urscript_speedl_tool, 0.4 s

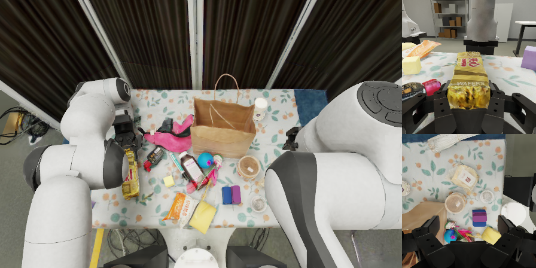R 216 543 137, 2 100 3, 0 3 -100, 85. L -305 837 243, 19 23 -96, -98 0 -19, 48. Camera 872, -1 92 38, 100 2 0

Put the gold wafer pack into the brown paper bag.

speedl(in_tool([0.000, 0.000, 0.000, 0.00, 0.00, 0.00]), a=5) # right
rq_move(0) # right
speedl(in_tool([-0.003, 0.002, -0.002, 0.00, 0.00, 0.00]), a=5) # left
rq_move(111) # left
